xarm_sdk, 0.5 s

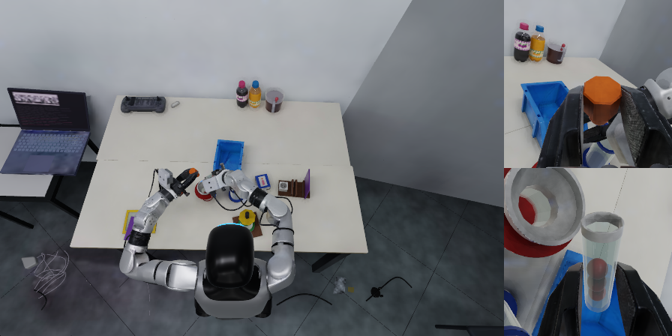R 403 93 129, 44 55 -71, 69 31 66, 24. L 350 153 257, 75 -66 1, -62 -71 34, 25. Camera -102 -35 1129, 48 -2 -88, 0 -100 2
right.set_servo_cartesian([402.6, 92.8, 128.8, 137.4, -13.8, 126.9])
right.set_gripper_position(240)
left.set_servo_cartesian([350.1, 152.7, 256.9, 87.8, -70.4, 50.9])
left.set_gripper_position(254)

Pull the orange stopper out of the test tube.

right.set_servo_cartesian([403.8, 92.8, 127.3, 136.9, -9.0, 127.2])
right.set_gripper_position(0)
left.set_servo_cartesian([350.1, 152.6, 257.0, 87.9, -70.4, 50.8])
left.set_gripper_position(0)
